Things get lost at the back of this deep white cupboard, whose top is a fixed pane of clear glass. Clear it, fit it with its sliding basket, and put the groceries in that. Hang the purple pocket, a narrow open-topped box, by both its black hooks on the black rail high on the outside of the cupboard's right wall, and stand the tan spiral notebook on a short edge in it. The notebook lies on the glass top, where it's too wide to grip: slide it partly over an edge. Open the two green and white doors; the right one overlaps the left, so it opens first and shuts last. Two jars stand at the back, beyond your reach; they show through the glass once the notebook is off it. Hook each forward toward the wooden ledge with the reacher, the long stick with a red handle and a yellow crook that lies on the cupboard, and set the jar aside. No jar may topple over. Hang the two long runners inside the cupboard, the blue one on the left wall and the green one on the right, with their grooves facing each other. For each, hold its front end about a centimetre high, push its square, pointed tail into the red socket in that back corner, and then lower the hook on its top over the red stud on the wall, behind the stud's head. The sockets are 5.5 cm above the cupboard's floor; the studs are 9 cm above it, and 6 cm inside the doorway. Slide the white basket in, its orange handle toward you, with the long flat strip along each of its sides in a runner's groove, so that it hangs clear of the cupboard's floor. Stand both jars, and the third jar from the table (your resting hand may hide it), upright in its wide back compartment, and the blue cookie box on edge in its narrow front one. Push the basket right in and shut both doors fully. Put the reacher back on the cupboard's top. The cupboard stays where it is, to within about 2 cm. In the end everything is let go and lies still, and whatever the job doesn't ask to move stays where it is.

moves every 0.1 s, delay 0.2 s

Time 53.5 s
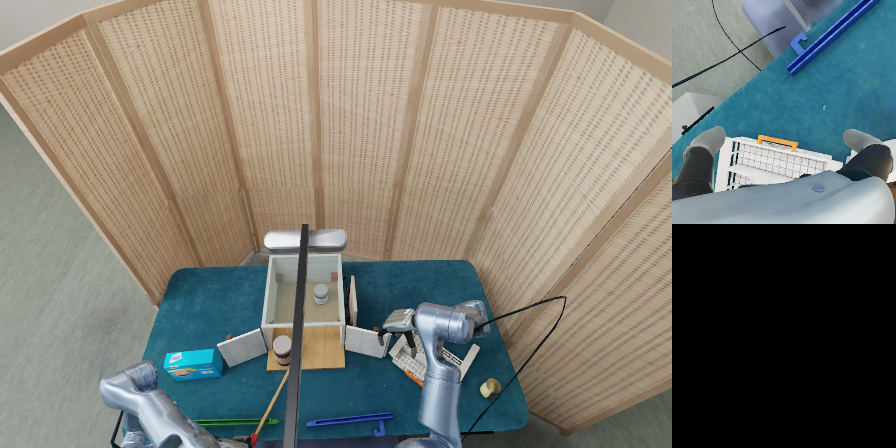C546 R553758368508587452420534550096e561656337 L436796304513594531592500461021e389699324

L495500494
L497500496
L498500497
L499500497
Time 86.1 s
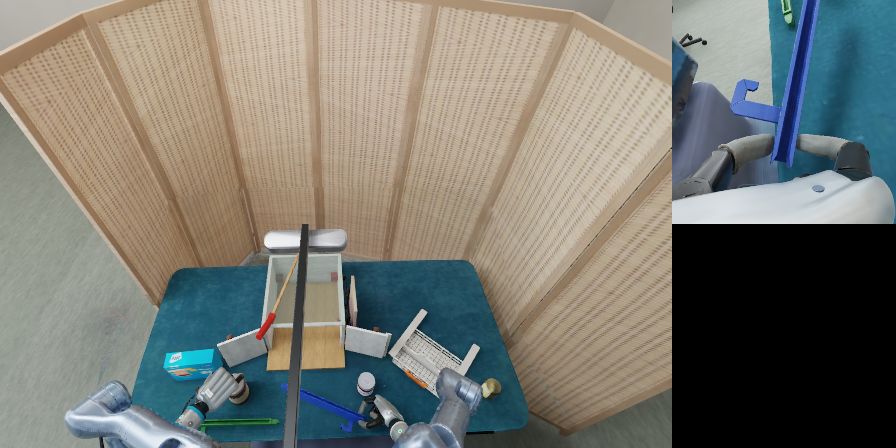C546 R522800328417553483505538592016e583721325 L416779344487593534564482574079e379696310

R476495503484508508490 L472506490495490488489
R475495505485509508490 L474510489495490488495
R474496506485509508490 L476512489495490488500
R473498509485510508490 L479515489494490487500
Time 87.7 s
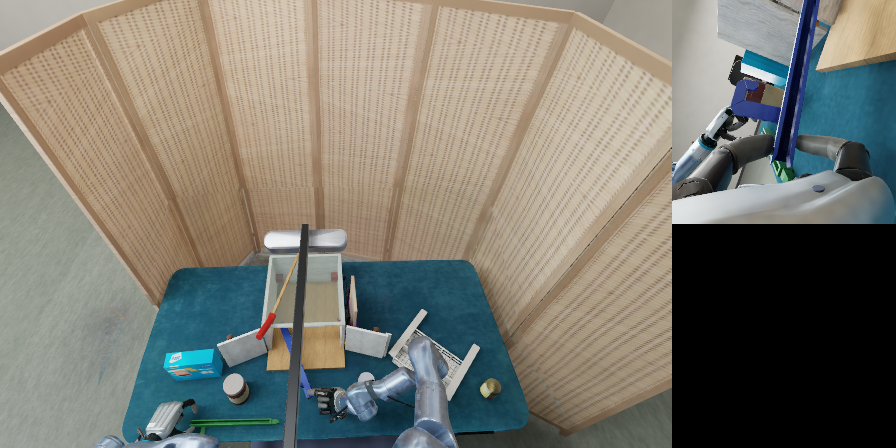C546 R480799350404511525519593532016e563714340 L389803328552584513495488599037e379715288

R471495521494512507490
R470493521494511508490
R470493520494511508490
R471493522495510507490
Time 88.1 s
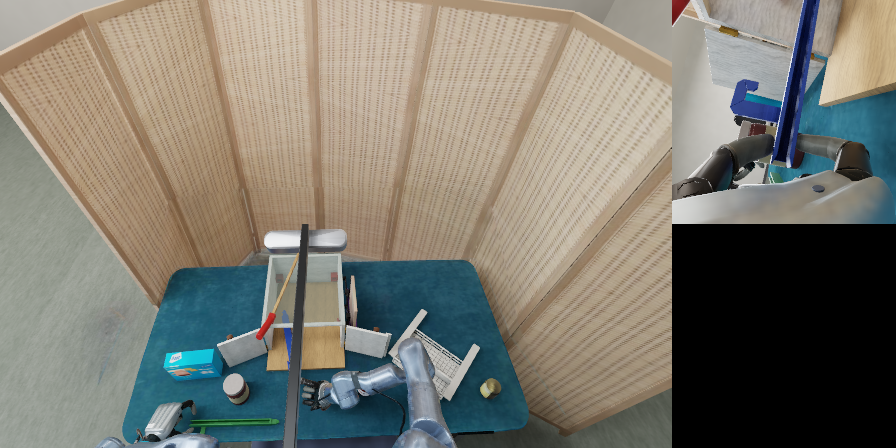C546 R469798358409506541516597521016e556717340 L389804328552584513495489599037e379716287

R472493522496509507490
R476495526498507505490
R480498528499504503490
R484499528499503502490
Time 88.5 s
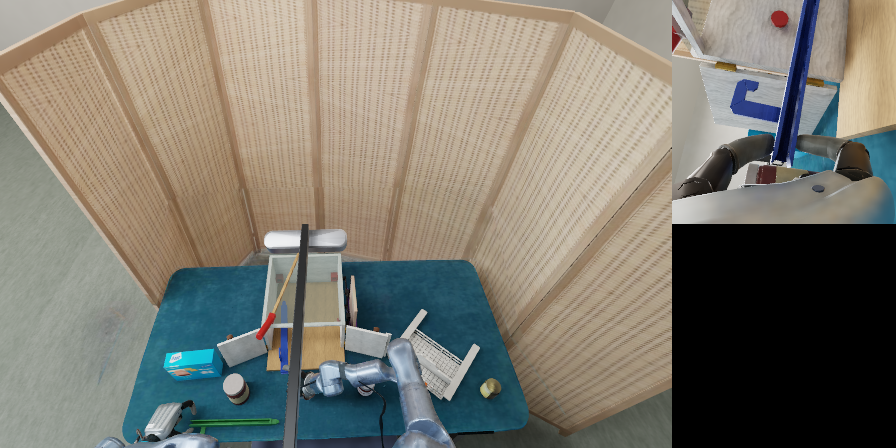C546 R458796368415501553510599513016e548717340 L389804328552584512495489599037e379716287

R486500524500502502490
R488500518
R493500509
R494499508499502501490
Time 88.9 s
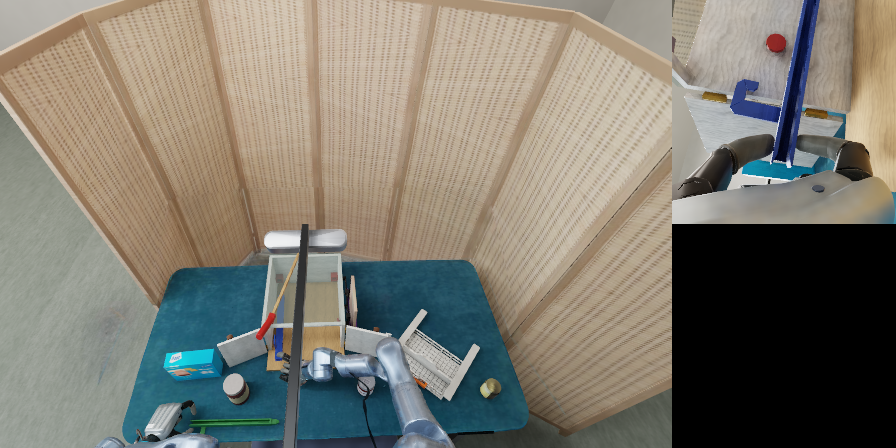C546 R453796379417500555509599514016e541716340 L389804328552585512495489599037e379716287

R493500508e488494501
R493499509e489493501
R495500508
R496500508
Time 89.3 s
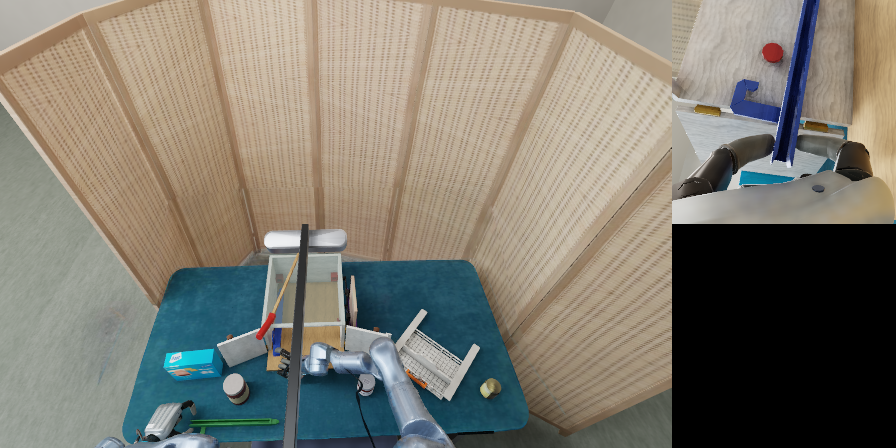C546 R451796382417500556509599513016e537715340 L389804328552585512495489599037e379716287

R495500505
R494499505
R495499506500501501490
R496499504
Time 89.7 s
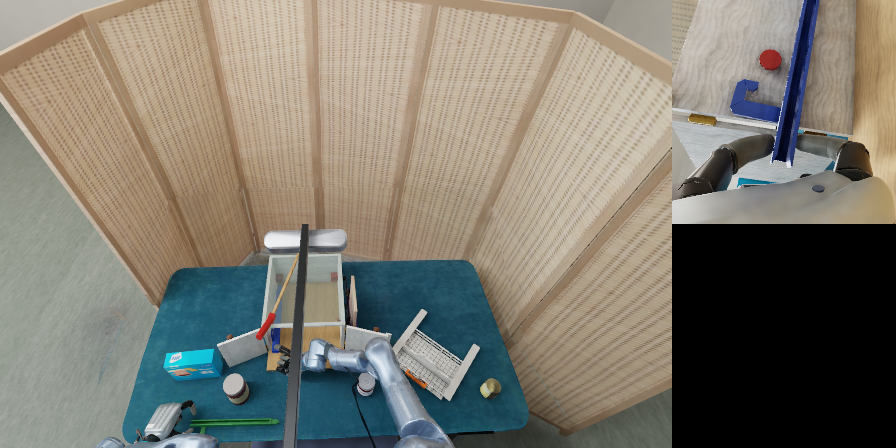C546 R450796385417501556510599513016e534714340 L389804328552585512495489599037e379716287

R497499500
R498499500
R498499500
hold
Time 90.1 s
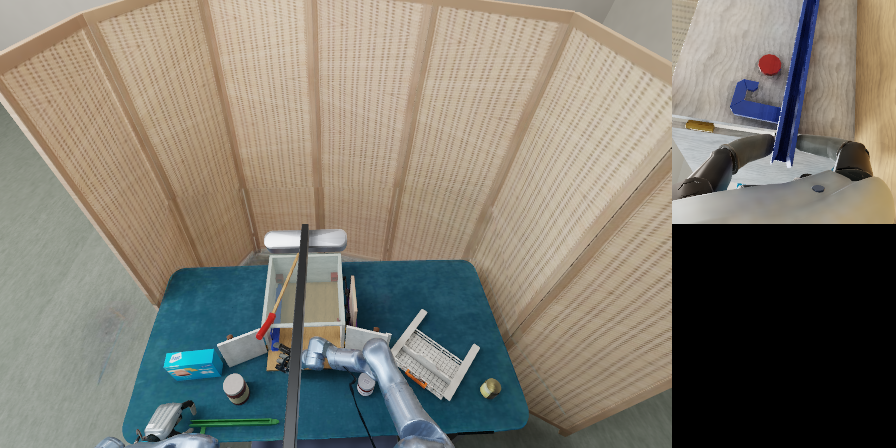C546 R449796387418500557509599513016e533715340 L389804328552585512495489599037e379716287

hold
R498499500
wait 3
R496499502500501503490 L500510500
R494498505500502506490 L500520501
R496499509500501505490 L501523501
R498500512 L499520502
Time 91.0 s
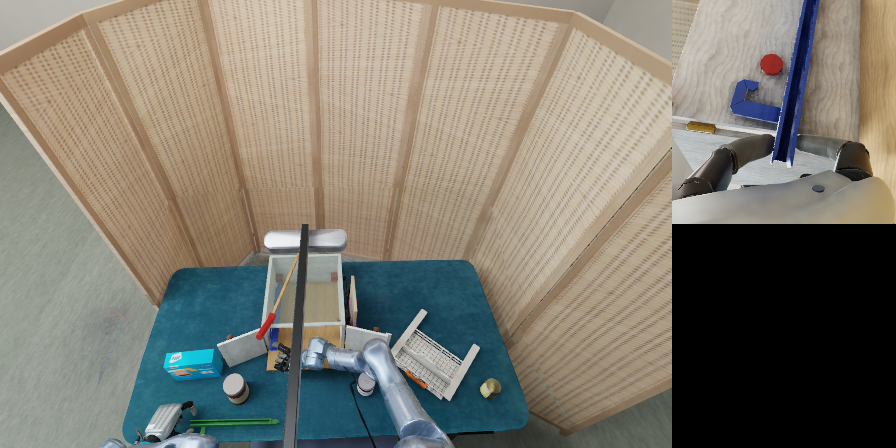C546 R447796387418498558506599513016e533715339 L389807327552584512495489599037e380718286

R499499513 L498512501501500501464
R499499512 L498504501501500501464
R500500513 L499499502501499501488
R499499514 L500500501500499500488
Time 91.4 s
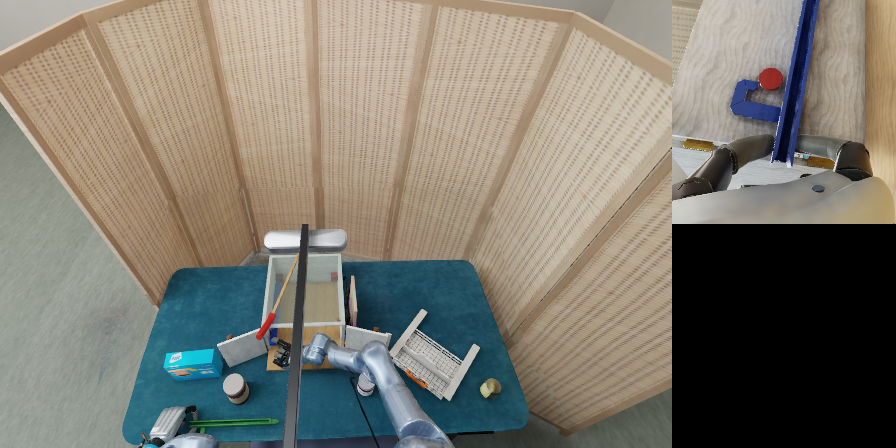C546 R447796392418496557504599513016e531717338 L389813327552584512495489599015e384725283

R499502509501501501490 L500500501500500500488
R499505503502501501490 L500499502
R500508500503500500490 L501499502
R501509500503500500490
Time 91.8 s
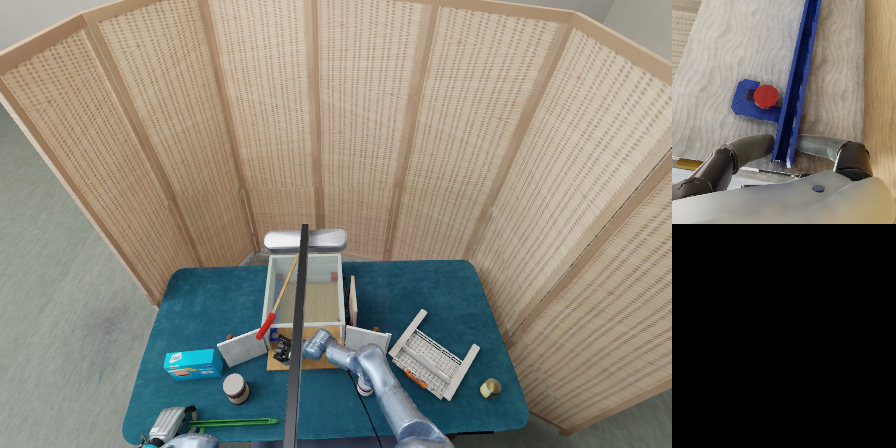C546 R446796396419494558503599514016e528718336 L388813327552585512494489599015e384724283

R501505499e497498500 L501492501
R501502500e498495502 L501485501
L502483502
L504487501
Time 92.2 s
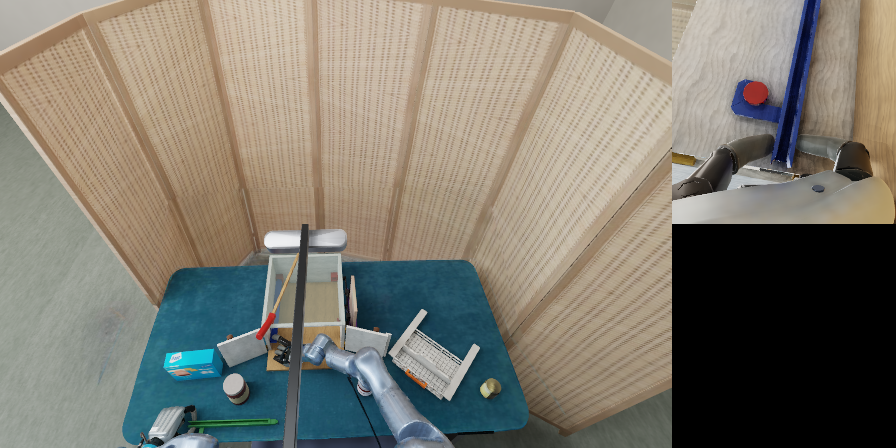C546 R446799396419492558503599517016e527719335 L388812327551585512494489599015e383723284

L503490501
L502491501
L502491502
L502492502
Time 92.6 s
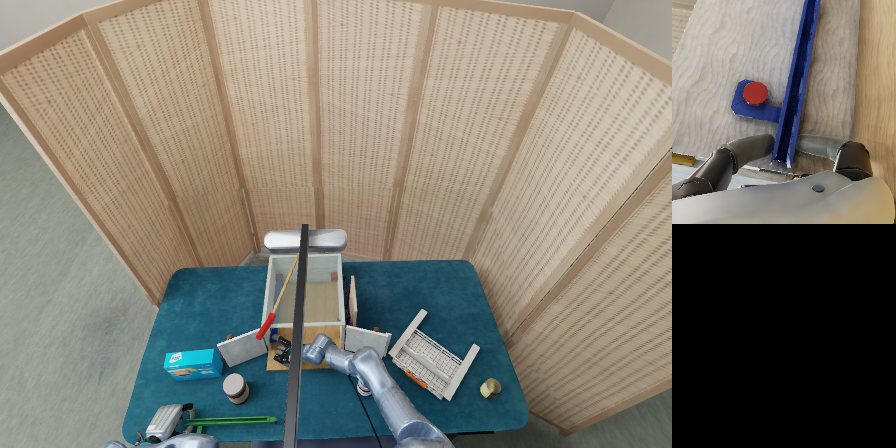C546 R446799396419493558503599517016e527718336 L388807327551585512494489599015e380718286

L502492502
L502493501
L502495501
L502498501
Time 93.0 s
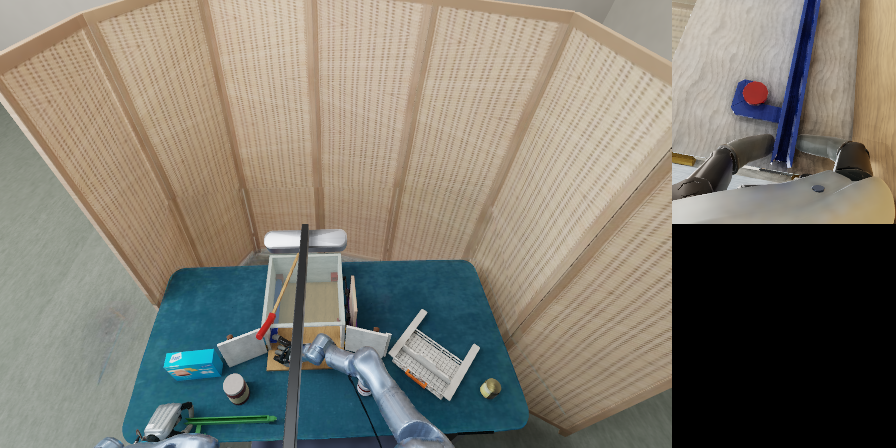C546 R446799396419493558503599517016e527718336 L388805327551585512494490599015e379715287

L501499502
L501499502
L501499502
L502499501
L502499501
L502499501
L501499502
L501499502
L501499501
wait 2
R500500500500500500514
R500500500500500500513
R500500500500500500511
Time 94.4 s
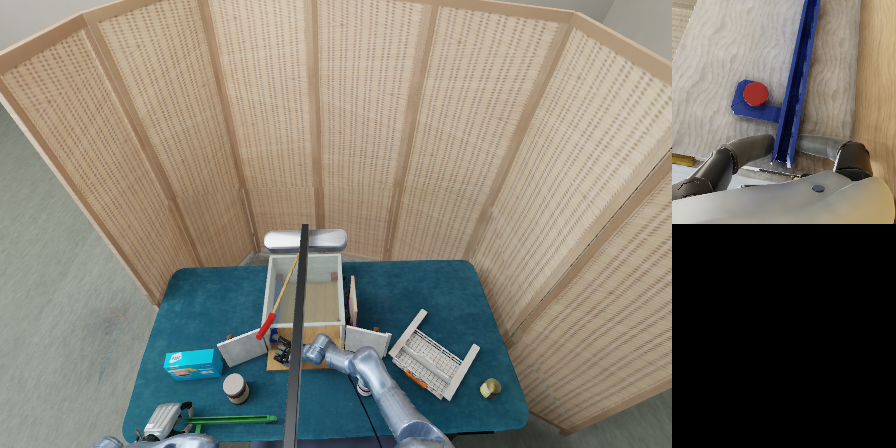C546 R446799396419493558503599517016e527718336 L388803328551585512494489599015e378714287

hold
hold
hold
hold
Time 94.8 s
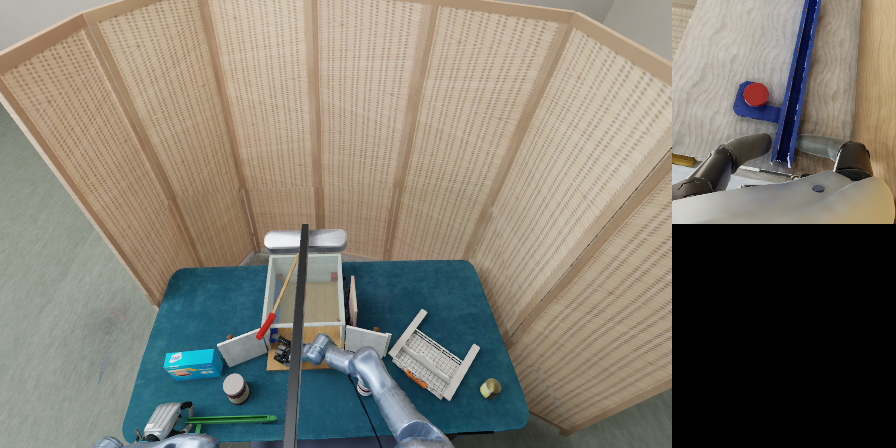C546 R446799396419492558503599517019e528718336 L388803328552585512494489599015e378714287

hold
R512500491
R524499483
R527497476502497498500
R523493474502497498500
R520491471502496498500
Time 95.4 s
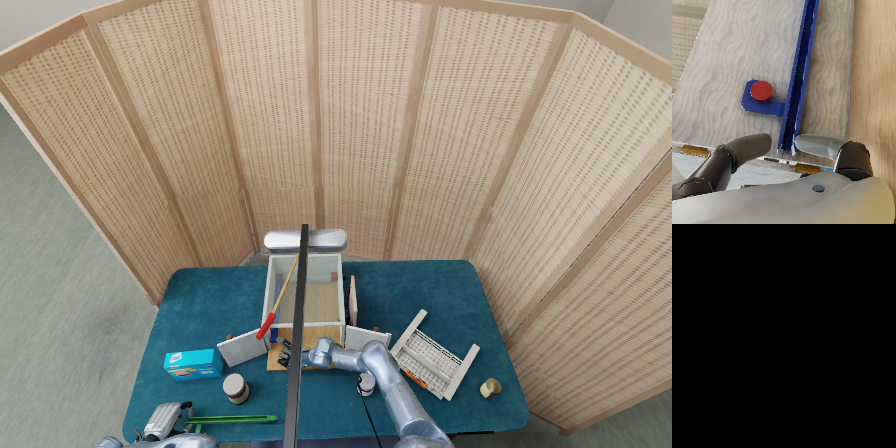C546 R452798392421492560502599515019e535715340 L388803328552585512494489599015e378714287

R523490473501498498500
R526488480501498495540 L515501498496495495490
R529487486501497493540 L529503496492490491490
R533487492501496490540 L537504494490488489490
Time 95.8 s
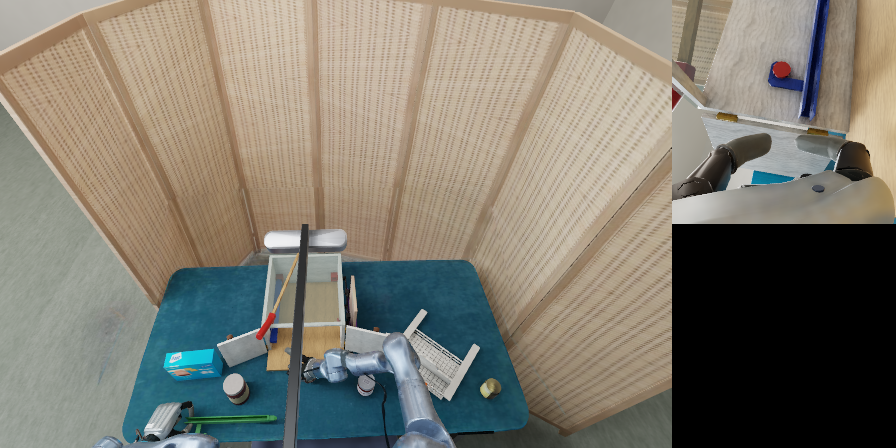C546 R461794380418494557504599517029e548711343 L389803328552584512493490599015e378714288

R536488493501496489540 L536503494490488489490
R536488494501496488533 L536502495490488489490
R535490493500495488516 L536501495490489489490
R535490494500495488507 L538500495490489489490
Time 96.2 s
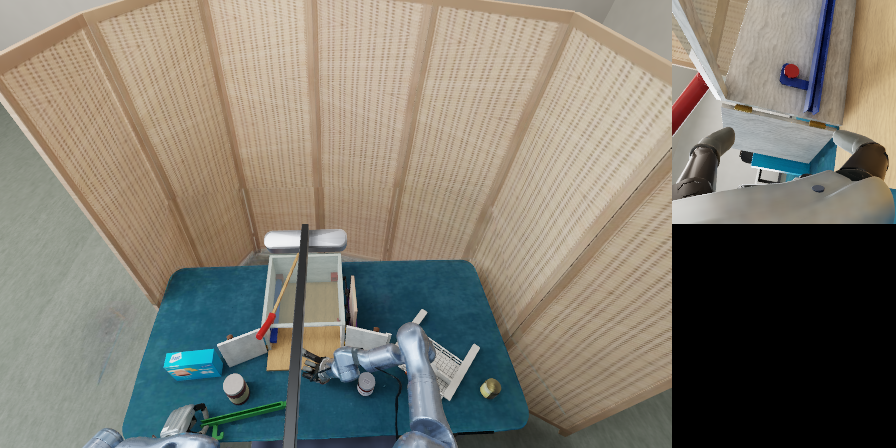C546 R472789377415502553514597519081e555703345 L401805326560579512479502598015e378712291

R535490493500495488500 L537500496490488490490
R535492492500495488500 L539499497489488489490
R536493492500496489500 L540498498489489488490
R536494492501496489500 L540497501490489489490
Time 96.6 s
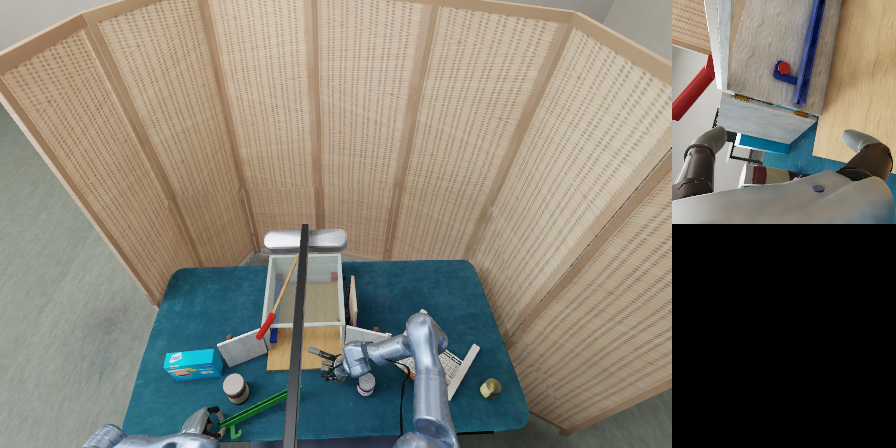C546 R488785374412518545530593522094e560689346 L416805325570571513462521590015e378712293

R536495491501495488500 L540496503490489489490
R536497491501495488500 L540495506490489488490
R536497491501495488500 L539495507490489489490
R536498491501495488500 L538494510490490489490
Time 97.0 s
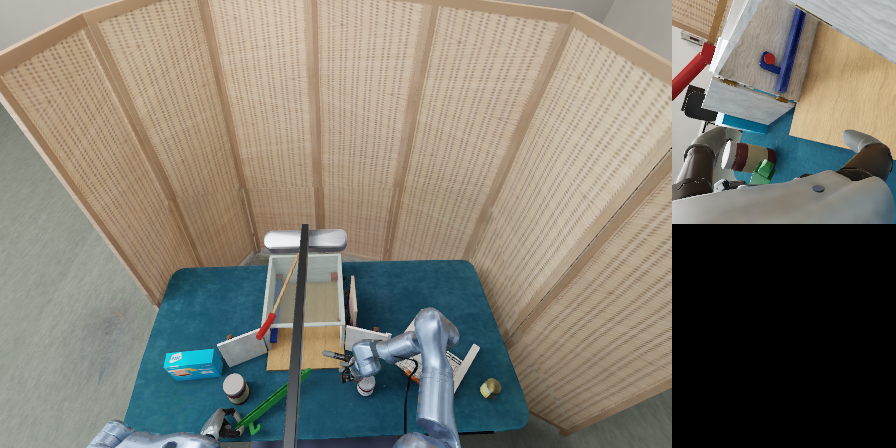C546 R502782371413531539543587526094e564681345 L431805326577562515452540578015e380715296

R536499493501495489500e511490494 L538492514491490489490
R537500493501494489500e512493494 L536493518492490489490
R538501494501495489500 L536493519492491488490
R538501495501495489500 L534493521492491489490
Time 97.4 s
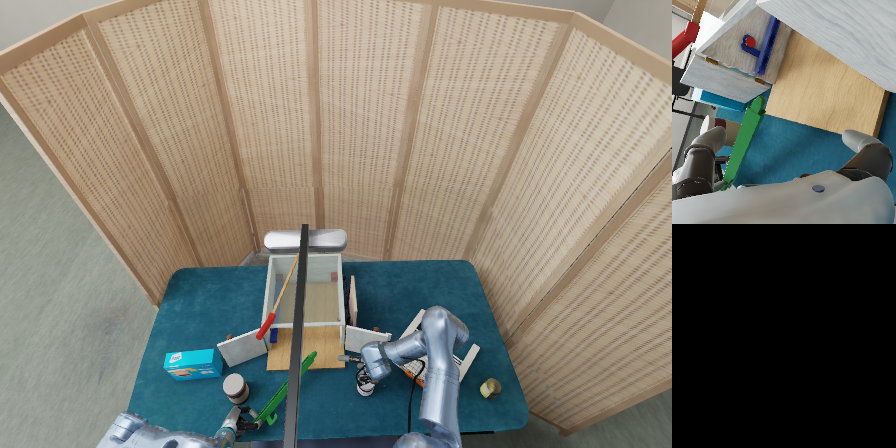C546 R516782368416544533554578531094e567675343 L445804330583553520448558563015e384719302

R537501497502495489500 L534493522492491489490
R538501499502494489500 L534492524492491488490
R537502499501494489500 L532493525492492488490
R538502502502494489500 L532493527493492489490
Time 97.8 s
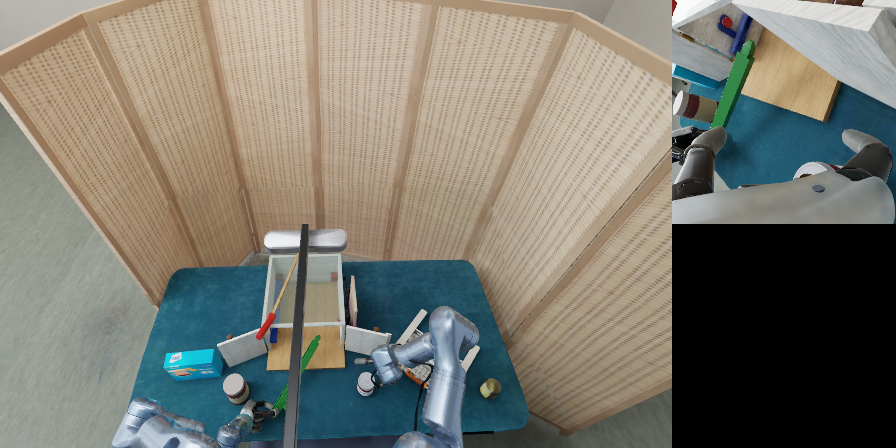C546 R531782367422556527562569538095e571672341 L457803337587543525450573546015e389720310

R537502503502493489500 L530494527493491489490
R538502505502494489500 L530494526492492489490
R537502506502494489500 L529494526492492489490
R537503508502493489500 L529493528493492489490
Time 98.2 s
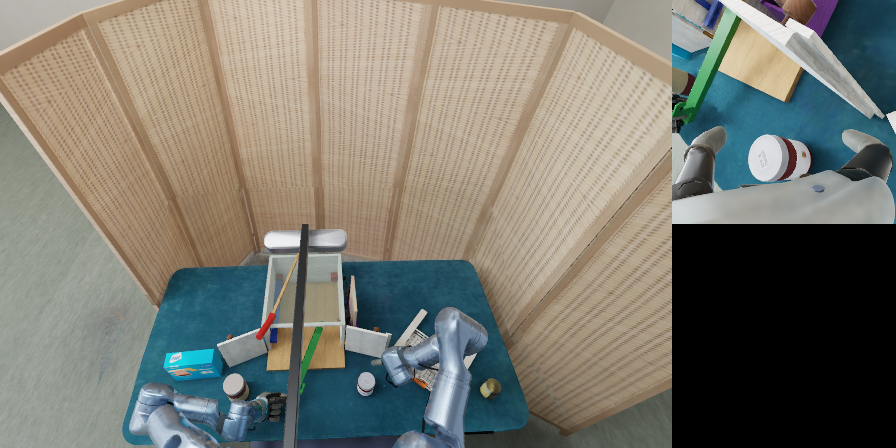C546 R546783368429567522568558546095e574670339 L469801346589533531458585530015e393719318

R537503510502493489500e512504495 L529494527492491489490
R536505510502493490500e512506495 L529493526492491489490
R535505511503494490500 L529492526492492489490
R534507510502493489500 L528493526491492489490
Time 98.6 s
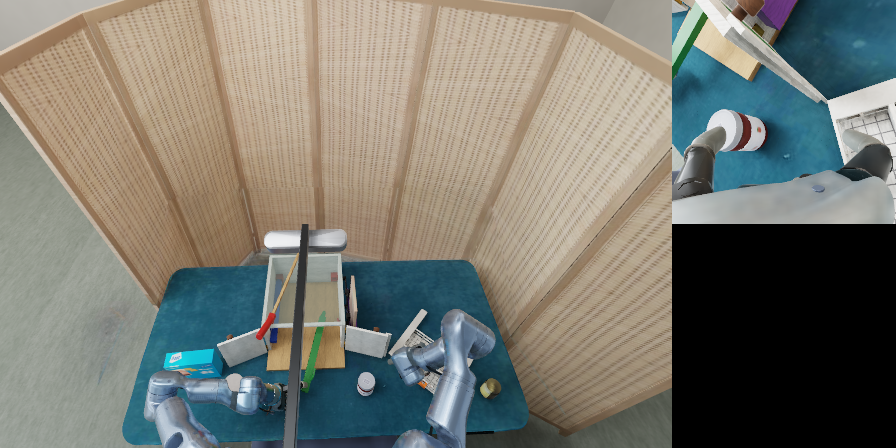C546 R560784372437576516570546555095e577671338 L480799355589524539469594514015e398718324

R534510509501493489500 L528492527491491489490
R534512509502493489500 L527493528492491490490
R533513508502492489500 L526494529493492491490
R532514507501492489500 L521496533496493494490
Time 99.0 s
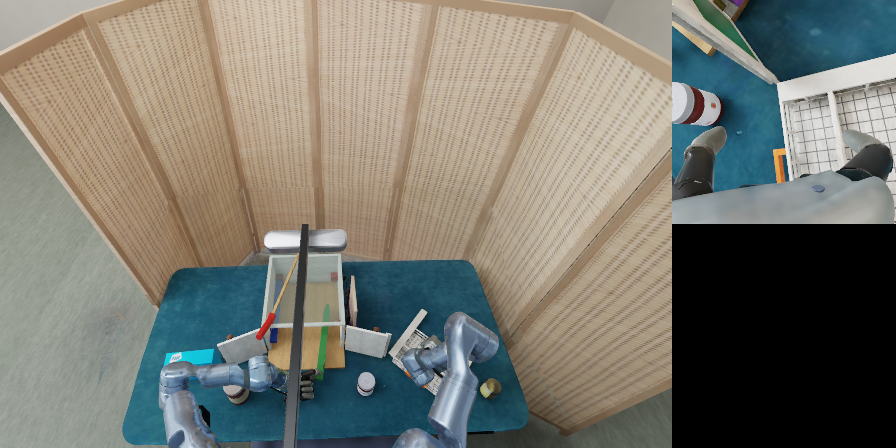C546 R574787377448584514570533563095e580674337 L492797363587516546483599497015e404717329

R532514508501492488500 L516498536498495497490
R519509504501495493500 L508499524500497499490
R516509503501496494500 L505501523
R518510504501496493500 L506502521501498500490
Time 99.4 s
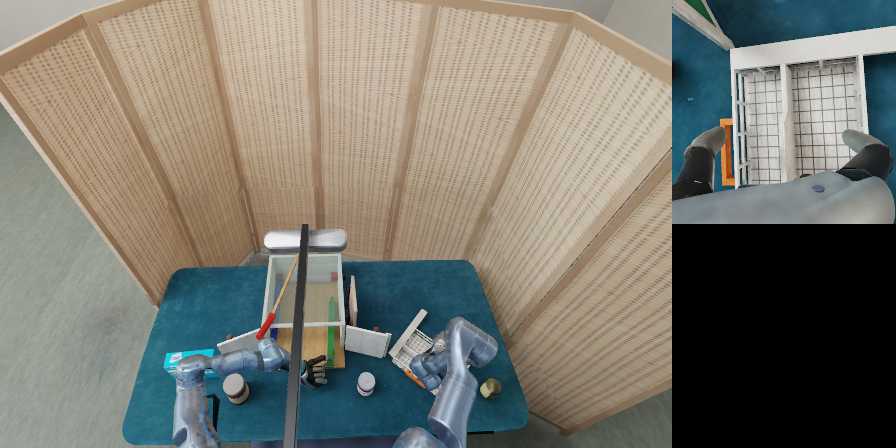C546 R586792381460591511567521571095e581681337 L500795375585513551491599490015e412718334

R520510504500496493500 L506500524
R511506502500497496500 L504500514
R503503500 L503500512
R500502498 L503501512
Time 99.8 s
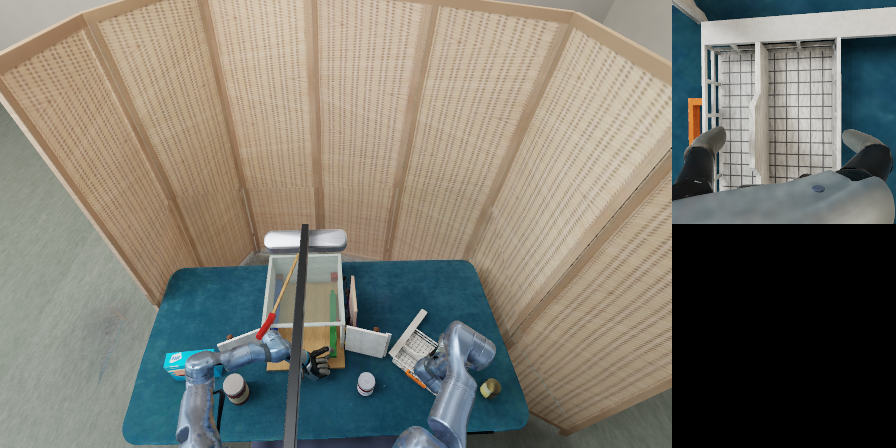C546 R593795383467594510564514575095e582685337 L502796382584512553491599491015e417718336

L503500513
L502500511
L502500509500498500490
L502500508
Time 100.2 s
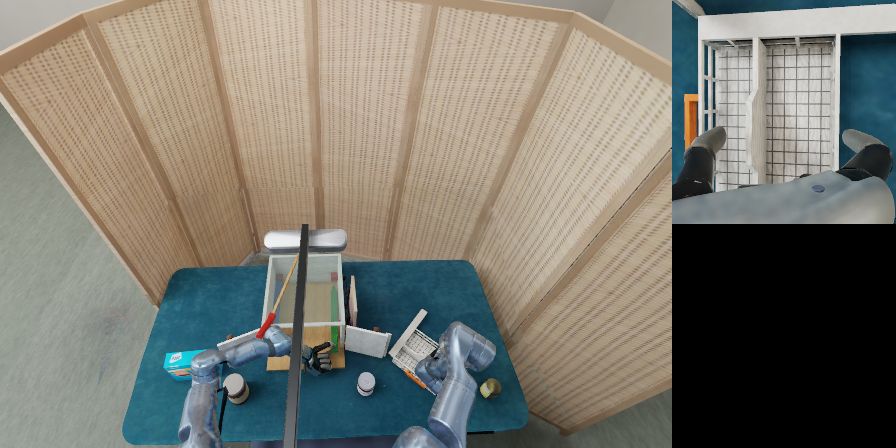C546 R593795383468594510564514576095e582686337 L503796386584512553491599491015e420718337

L502500507
L502500508
L501500507
L500500504
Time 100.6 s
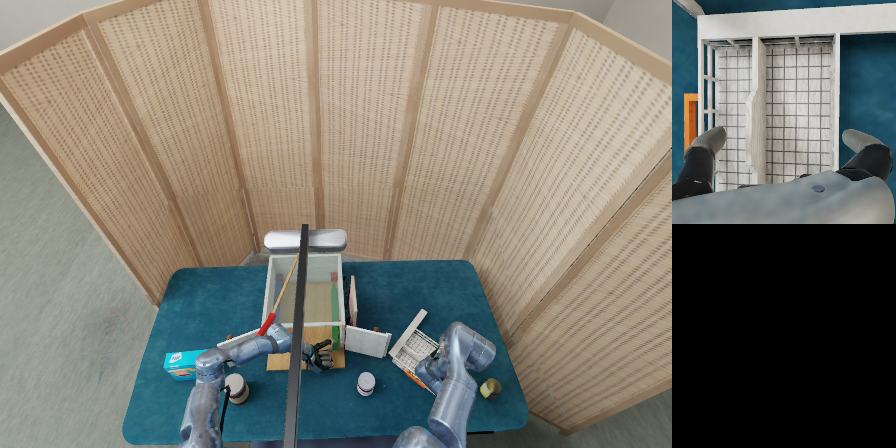C546 R593795383468594510564514576095e582686337 L504796389583512554491599490015e423718337

hold
hold
hold
R499511500 L502498503501500499490
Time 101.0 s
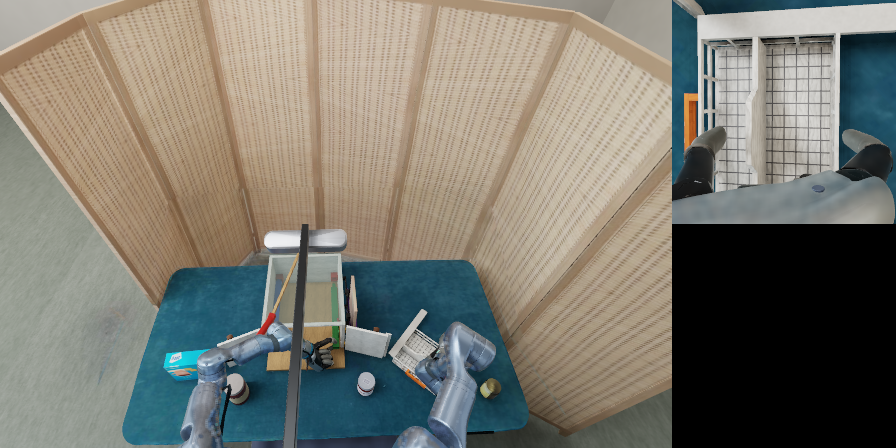C546 R593795383468594510564514576095e582687337 L504796390583513554491599490015e424718337

R499522500 L505498505502499498490
R501521502 L505497508
R505514506 L504498509
R503511504 L502498512
R499513499 L500500512
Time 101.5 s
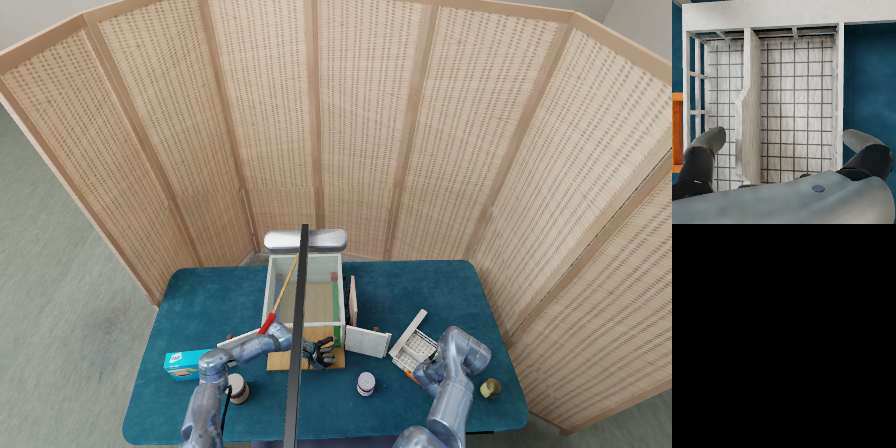C546 R594802384468594510564514576095e582693338 L506796392583510555493599492015e425719337

R498509498499500501460 L500500512
R500503500500500500460 L499499512
R501500500500500500460 L499499513
R501500500500500500460 L499500513
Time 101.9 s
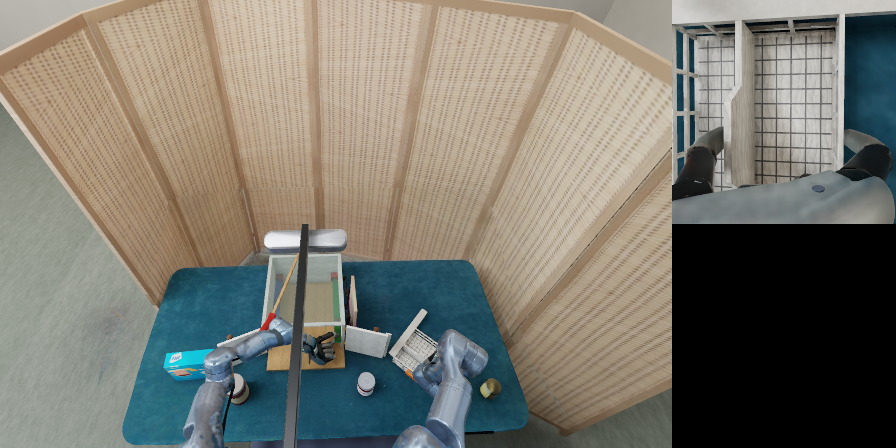C546 R594806384468594510564514576092e581696337 L506796396583510555493599492015e429719338

R501500500500500500460 L500503508501499499490
L500506503503499499490
L500507501504500500490
L500507501504500500490
